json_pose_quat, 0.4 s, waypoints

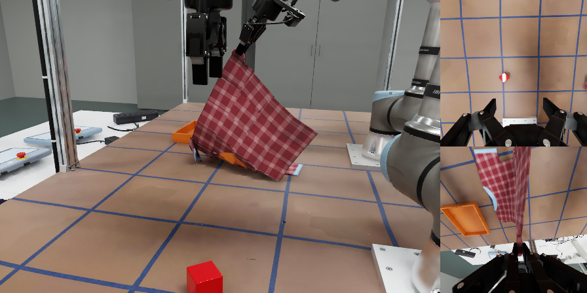R 476 -80 388, 52 -9 -85, 16 99 -1, 11. L 438 392 359, 0 0 -100, 1 -100 0, 88. Camera 276 967 441, 23 -92 -31, -97 -24 1
{"right": {"position": [0.476, -0.080, 0.388], "rotation": [0.272, 0.079, 0.959, -0.026], "gripper": 0.011}, "left": {"position": [0.438, 0.392, 0.359], "rotation": [0.000, -1.000, -0.003, 0.001], "gripper": 0.088}}

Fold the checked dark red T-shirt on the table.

{"right": {"position": [0.491, 0.016, 0.279], "rotation": [0.253, 0.007, 0.967, -0.004], "gripper": 0.000}}
